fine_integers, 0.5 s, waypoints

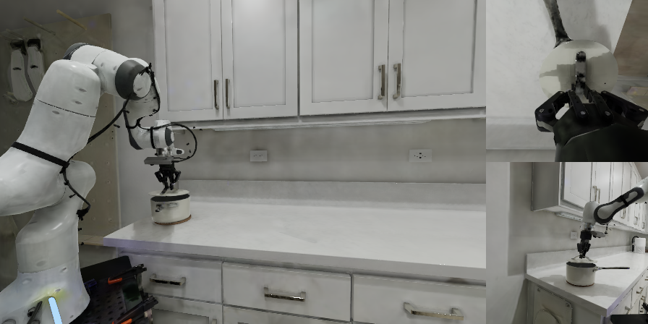R 415 388 172, 9 10 -99, -70 71 1, 22. Camera 94 -683 356, 60 80 -5, 80 -60 -2
41510,38799,17232,-11386,27937,910,2173

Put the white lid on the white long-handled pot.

42237,39227,16104,-10755,27714,903,18
